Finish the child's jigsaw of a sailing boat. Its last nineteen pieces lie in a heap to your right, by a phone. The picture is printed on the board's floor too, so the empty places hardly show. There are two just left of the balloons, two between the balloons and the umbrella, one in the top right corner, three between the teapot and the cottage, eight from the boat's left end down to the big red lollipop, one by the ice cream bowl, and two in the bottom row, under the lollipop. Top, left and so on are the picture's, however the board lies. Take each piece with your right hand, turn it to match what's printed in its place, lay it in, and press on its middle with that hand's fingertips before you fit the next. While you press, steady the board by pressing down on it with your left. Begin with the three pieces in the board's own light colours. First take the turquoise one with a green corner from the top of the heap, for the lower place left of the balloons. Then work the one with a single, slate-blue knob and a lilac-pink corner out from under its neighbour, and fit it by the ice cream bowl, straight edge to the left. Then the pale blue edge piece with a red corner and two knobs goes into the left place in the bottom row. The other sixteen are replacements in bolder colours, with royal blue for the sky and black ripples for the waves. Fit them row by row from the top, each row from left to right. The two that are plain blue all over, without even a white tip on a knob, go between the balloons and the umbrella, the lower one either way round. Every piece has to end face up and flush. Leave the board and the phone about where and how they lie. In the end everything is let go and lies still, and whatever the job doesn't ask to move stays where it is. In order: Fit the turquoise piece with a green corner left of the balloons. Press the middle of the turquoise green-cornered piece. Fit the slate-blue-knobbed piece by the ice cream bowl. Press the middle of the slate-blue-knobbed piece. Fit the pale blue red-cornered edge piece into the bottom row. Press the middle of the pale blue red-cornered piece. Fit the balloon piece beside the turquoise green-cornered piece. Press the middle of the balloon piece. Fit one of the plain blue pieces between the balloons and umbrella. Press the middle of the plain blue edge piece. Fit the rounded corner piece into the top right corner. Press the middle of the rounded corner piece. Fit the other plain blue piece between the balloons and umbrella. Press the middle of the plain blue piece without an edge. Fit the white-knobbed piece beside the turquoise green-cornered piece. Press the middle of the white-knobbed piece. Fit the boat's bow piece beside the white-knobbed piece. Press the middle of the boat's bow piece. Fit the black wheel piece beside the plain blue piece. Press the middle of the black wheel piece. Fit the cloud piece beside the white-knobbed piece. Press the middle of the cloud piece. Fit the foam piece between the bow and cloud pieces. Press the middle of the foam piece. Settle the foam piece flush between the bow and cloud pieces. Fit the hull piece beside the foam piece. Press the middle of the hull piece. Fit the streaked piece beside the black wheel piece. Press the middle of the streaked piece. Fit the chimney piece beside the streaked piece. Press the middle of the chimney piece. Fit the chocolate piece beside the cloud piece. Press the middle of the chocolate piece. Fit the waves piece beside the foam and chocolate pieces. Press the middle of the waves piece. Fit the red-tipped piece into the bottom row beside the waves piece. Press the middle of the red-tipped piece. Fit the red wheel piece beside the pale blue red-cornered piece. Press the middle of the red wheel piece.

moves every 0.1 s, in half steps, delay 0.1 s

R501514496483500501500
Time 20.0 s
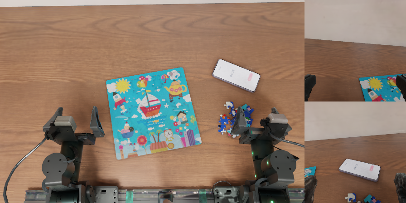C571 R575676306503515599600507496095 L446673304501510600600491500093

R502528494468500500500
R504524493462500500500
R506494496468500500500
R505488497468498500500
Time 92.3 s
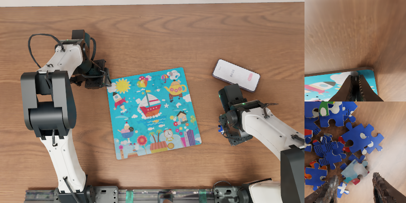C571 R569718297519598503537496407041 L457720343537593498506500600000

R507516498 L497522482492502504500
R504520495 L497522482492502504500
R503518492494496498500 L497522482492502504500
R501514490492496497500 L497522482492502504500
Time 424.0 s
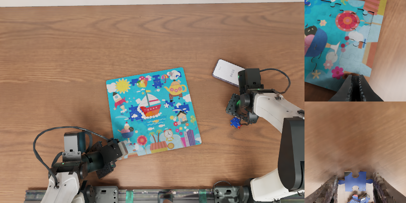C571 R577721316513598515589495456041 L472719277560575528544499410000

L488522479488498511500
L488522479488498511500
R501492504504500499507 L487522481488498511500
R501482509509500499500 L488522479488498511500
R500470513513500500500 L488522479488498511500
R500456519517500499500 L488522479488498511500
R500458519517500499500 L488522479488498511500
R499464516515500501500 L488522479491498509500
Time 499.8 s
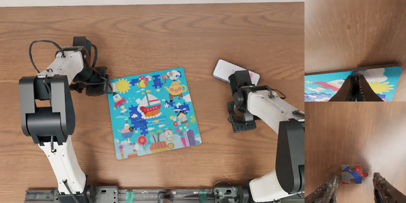C571 R575719305520598497515494401043 L459720336537593496506502600000

R499496502 L490526486493502508500
L490526486493502508500
L490526486493502508500
L490526486493502508500
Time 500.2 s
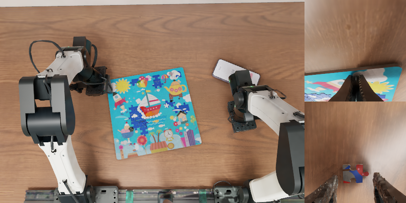C571 R575719305519598498515495401043 L459720336537593496506502600000

L490526486493502508500
L490526486493502508500
R502506501 L490526486493502508500
R502512501 L490526486493502508500
R503514499 L490526486493502508500
R502518494 L490526486493502508500
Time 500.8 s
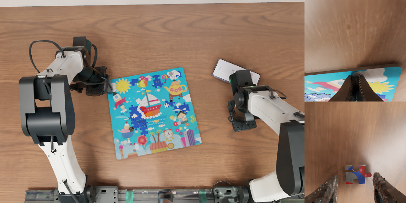C571 R575719306519598500515497401043 L459720336537593496506502600000

R502522494 L490526486493502508500
R501520492494498500500 L490526486493502508500
R499518489492498499500 L490526486493502508500
R499518489492498499500 L490526486493502508500
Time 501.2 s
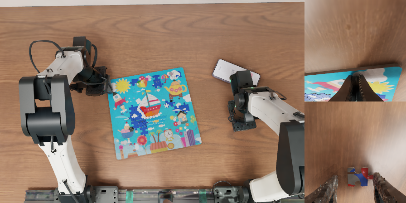C571 R575720307519598502515499401043 L459720336537593496506502600000

R499516489492498499500 L490526486493502508500
R499516489492498499500 L490526486493502508500
R499516489492498499500 L490526486493502508500
R501512492494498500500 L490526486493502508500
R499508496 L490526486493502508500
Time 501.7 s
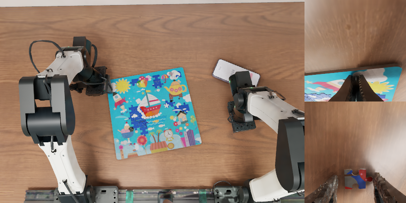C571 R575721306519598499515496401043 L459720336537593496506502600000

R499504497 L490526486493502508500
L490526486493502508500
L490526486493502508500
L490526486493502508500
L490526486493502508500
R500502500500500500487 L490526486493502508500
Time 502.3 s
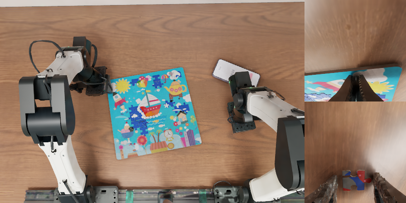C571 R575721305519598498515495401043 L459720336537593496506502600000

R500502500500500500487 L490526486493502508500
R499502496498500499493 L490526486493502508500
R499500496 L490526486493502508500
R499500496 L490526486493502508500
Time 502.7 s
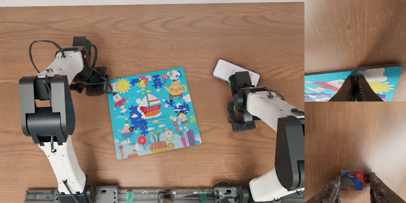C571 R575722306519598499515496401033 L459720336537593496506502600000

L490526486493502508500
R499492504504500501507 L490526486493502508500
R499482510508500501500 L490526486493502508500
R499470516514500503500 L490526486493502508500
R496456524520500503500 L490526486493502508500
R496458524520500503500 L490526486493502508500
R497466520516500501500 L490526486493502508500
R497478514510500501500 L490526486493502508500
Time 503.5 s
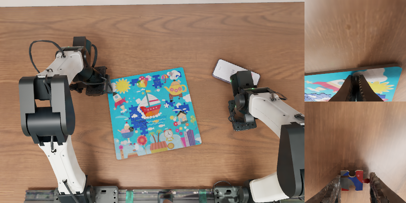C571 R575719307519598504515501401033 L459720336537593496506502600000

R498480512508500501500 L490526486493502508500
R498480512508500501500 L490526486493502508500
R497480514510500501500 L490526486493502508500
R498482512508500501500 L490526486493502508500
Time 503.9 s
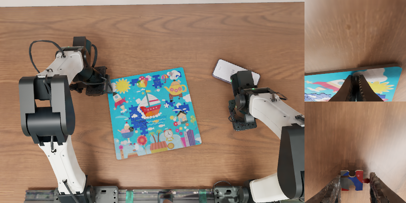C571 R575718307519598505515502401033 L459720336537593496506502600000

R499488508 L490526486493502508500
R500494506 L490526486493502508500
R500496506 L490526486493502508500
R498496506 L490526486493502508500
